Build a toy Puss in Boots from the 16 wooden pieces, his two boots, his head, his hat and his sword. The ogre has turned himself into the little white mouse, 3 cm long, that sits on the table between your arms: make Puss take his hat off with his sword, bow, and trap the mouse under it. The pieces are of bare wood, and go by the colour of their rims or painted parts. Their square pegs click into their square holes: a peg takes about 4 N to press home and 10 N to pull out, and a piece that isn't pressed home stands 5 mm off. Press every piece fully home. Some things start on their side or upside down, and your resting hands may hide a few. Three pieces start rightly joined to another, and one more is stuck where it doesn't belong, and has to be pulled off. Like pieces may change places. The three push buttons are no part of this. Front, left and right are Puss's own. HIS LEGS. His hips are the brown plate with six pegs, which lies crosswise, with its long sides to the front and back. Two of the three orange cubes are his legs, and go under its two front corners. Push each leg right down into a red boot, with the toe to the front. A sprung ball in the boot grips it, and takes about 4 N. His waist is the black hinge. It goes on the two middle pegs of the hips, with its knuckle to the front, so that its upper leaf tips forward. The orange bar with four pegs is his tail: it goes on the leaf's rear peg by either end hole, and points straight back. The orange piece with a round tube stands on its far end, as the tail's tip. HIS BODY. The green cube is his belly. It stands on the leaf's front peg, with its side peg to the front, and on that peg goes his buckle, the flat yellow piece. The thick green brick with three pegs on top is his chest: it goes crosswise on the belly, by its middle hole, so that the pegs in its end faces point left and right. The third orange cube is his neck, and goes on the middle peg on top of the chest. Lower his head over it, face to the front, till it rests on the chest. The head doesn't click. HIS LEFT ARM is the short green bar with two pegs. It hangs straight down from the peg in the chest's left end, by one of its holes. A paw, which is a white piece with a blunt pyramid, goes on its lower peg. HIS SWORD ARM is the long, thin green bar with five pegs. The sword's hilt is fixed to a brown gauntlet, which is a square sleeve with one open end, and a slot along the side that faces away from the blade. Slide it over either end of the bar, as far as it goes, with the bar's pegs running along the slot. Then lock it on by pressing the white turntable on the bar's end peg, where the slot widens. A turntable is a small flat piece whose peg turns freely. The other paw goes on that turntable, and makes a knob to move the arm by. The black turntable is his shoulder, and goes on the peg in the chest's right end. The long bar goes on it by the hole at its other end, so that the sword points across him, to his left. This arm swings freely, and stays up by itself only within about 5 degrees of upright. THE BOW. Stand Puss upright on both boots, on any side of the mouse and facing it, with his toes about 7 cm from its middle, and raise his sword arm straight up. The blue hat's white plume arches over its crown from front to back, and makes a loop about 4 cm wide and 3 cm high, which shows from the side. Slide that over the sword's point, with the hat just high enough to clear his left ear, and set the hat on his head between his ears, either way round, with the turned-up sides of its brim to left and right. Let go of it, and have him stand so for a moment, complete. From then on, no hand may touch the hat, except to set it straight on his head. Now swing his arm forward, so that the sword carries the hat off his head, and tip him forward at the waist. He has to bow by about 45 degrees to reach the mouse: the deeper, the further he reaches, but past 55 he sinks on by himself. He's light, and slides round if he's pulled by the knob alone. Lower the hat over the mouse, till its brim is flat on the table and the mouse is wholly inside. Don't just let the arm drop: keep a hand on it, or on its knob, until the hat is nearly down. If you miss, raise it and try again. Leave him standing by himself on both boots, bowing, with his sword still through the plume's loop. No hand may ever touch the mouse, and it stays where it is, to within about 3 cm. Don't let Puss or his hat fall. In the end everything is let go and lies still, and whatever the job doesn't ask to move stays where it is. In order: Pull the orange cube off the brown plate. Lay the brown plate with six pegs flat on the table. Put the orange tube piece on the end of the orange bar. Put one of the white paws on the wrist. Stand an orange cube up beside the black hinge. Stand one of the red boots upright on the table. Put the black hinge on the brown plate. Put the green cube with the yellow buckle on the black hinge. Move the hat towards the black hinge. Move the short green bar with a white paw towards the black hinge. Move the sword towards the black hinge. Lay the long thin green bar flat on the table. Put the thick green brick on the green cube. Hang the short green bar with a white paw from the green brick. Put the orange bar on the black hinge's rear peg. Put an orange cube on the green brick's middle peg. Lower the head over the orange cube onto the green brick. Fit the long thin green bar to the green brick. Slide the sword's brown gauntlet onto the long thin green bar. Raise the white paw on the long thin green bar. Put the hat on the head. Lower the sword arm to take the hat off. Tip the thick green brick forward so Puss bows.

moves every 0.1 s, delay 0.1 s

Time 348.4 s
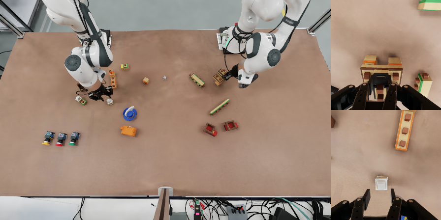C571 R402718345500600499592501539046e388570429 L592717385477592533422503438032e626564437

L501502501
L501503501
L501503501
L501504501
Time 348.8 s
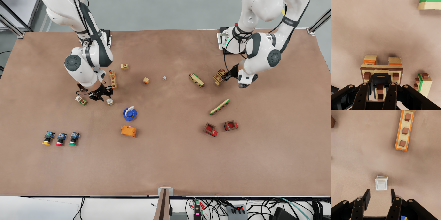C571 R402718345500600499592501539046e388570429 L592717385477592533422503437032e625564436

L501505501
L501505501
L501505501
L501505501
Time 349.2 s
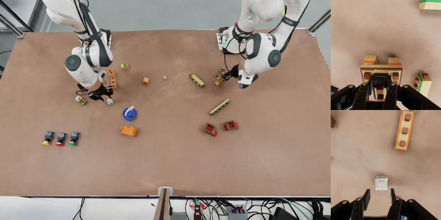C571 R402718345500600499592501539046e388570429 L592717384476591533422503437032e625564436

L501505501
L501505501
L501505501
L501505501
L501505501
L501505501
L501505501
L501505501
L501505501
L501505501
L501501501
L501498501
L501494501
L501490501
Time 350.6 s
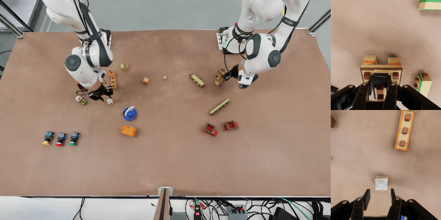C571 R402718345500600499592501539046e388570429 L592717384476591534422503437032e624564436

L501491502
L500490502
L499491503
L499492503
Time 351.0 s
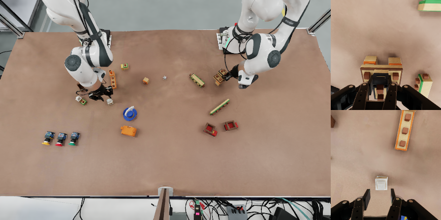C571 R402718345500600499592501539046e388570429 L593717384478592534421504438032e624564436

L499492503
L499492503
L499492503
L499492503
L498492503
L498493503
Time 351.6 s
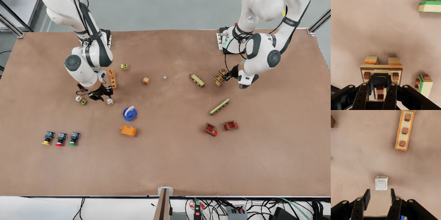C571 R402718345500600499592501539046e388570429 L593716384479592533422504438032e626564437

L498495504
L500498504
L500500504
L501502502
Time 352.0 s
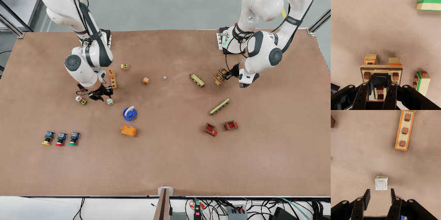C571 R402718345500600499592501539046e388570429 L592714385477591533422503438032e629564438

L501502500
L501502498
L501502498
L501502498
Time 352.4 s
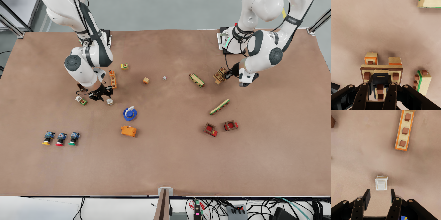C571 R402718345500600499592501539046e388570429 L592714385477591533422502438032e629564438

L502502497
L502502497
L502502497
L502502498
L502502498
L502502498
L502502499
L502502499
L501505499
L501507500
L500508500
L498507500
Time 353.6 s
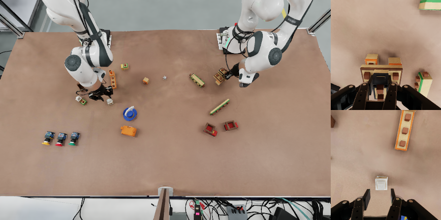C571 R402718345500600499592501539046e388570429 L593716385478592533422504438032e628564438

L496505500
L494503499
L492502499
L492501499500500503490
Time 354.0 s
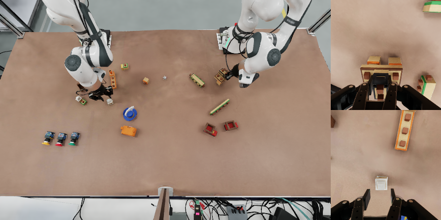C571 R402718345500600499592501539046e388570429 L594717385479592533422505437032e626564437

L493501499
L496500499
L498501499
hold
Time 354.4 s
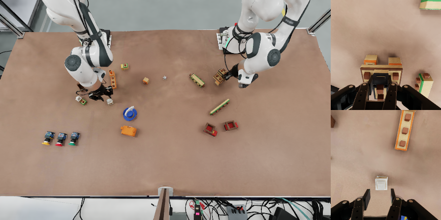C571 R402718345500600499592501539046e388570429 L592717385478592533422503438032e625564436

hold
hold
hold
hold
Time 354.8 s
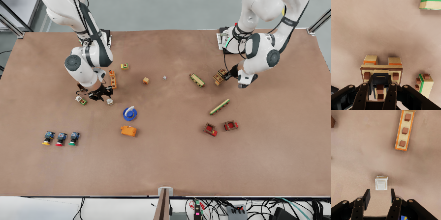C571 R402718345500600499592501539046e388570429 L592717385478592533422504438032e624564436

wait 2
L500500500
L500501500
L500502501
L500503501
L501504501
L501505501
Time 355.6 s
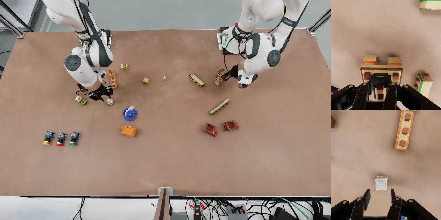C571 R402718345500600499592501539046e388570429 L592718385477591533422503437032e624564436

L501505501
L501504500
L501503500
L501503500
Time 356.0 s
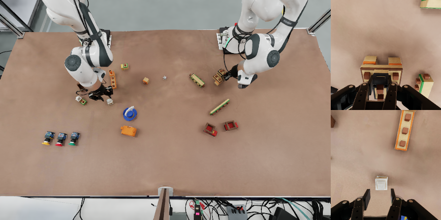C571 R402718345500600499592501539046e388570429 L592718385477591533422503437032e623564435

L501502499
L501502500
L501502500
L501502500
L501501500
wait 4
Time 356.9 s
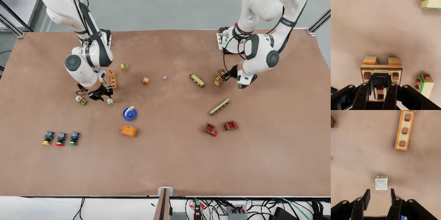C571 R402718345500600499592501539046e388570429 L592719385477591533422503438032e622564435

hold
L501503500
L502504500
L502507501
L503509502
L504510503
L500500500
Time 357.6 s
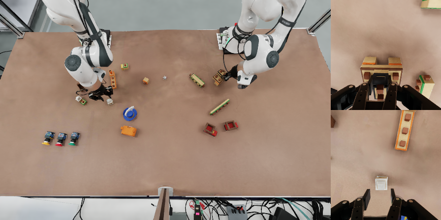C571 R402718345500600499592501539046e388570429 L592719385477591533422503437032e621565435

L500500500500500500490
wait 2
L500495500
L500491501500500498490
L500487501
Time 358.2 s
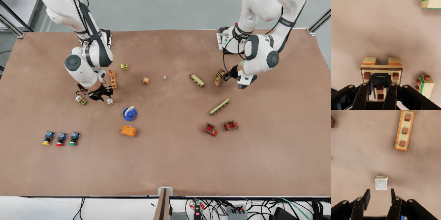C571 R402718345500600499592501539046e388570429 L592719385477591533422502438032e622565435

L500483501
L498483502
L496483503
L495485504500498503490
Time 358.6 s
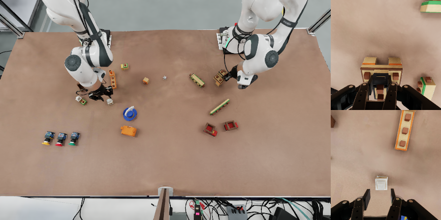C571 R402718345500600499592501539046e388570429 L593719384481592533421505439032e622564435

L495487504501498503490
L496488505501498503490
L496488505501498503490
L496488505501498503490
L496488505501498503490
L496488505501498503490
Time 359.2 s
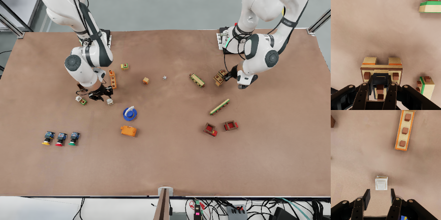C571 R402718345500600499592501539046e388570429 L593718384480592533421505438032e623564436

L496488505501499503490
L495489504500499503490
L495491503500499503490
L495494503
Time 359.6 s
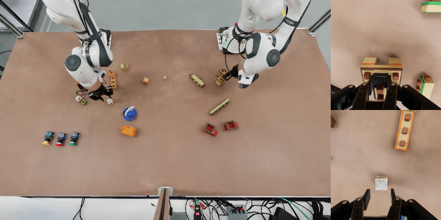C571 R402718345500600499592501539046e388570429 L593716385479592533422505437032e626564437

L496497502
L498500501
L500502500
L501503499
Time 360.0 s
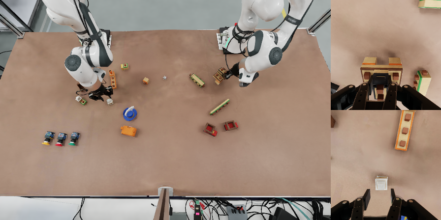C571 R402718345500600499592501539046e388570429 L592715386476591533422503437032e630564439

L502503498
L503503498
L503503498
L503503498
L503503498
L503503498
L503503498
L502503498
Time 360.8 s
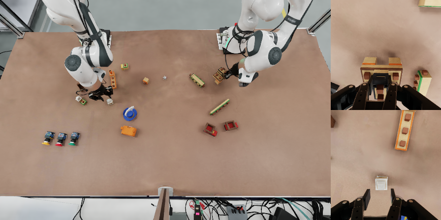C571 R402718345500600499592501539046e388570429 L592715386477591533422503437032e629564438

L501502497
L500501496
L499500496
L499499497
